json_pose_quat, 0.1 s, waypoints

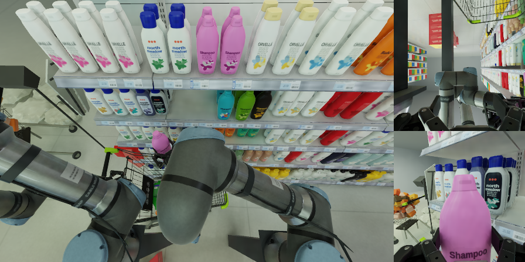R 411 197 65, 74 66 -11, 66 -75 -3, 78. L 209 332 -9, -13 -98 -16, 99 -13 0, 87. Camera 68 2 755, 52 4 -85, 4 -100 -2
{"right": {"position": [0.411, 0.197, 0.065], "rotation": [0.248, -0.701, -0.254, -0.619], "gripper": 0.078}, "left": {"position": [0.209, 0.332, -0.009], "rotation": [0.428, 0.573, 0.500, -0.489], "gripper": 0.087}}

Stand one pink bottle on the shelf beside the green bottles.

{"right": {"position": [0.485, 0.118, 0.097], "rotation": [0.131, -0.736, -0.134, -0.651], "gripper": 0.038}, "left": {"position": [0.209, 0.331, -0.009], "rotation": [0.426, 0.574, 0.500, -0.488], "gripper": 0.088}}
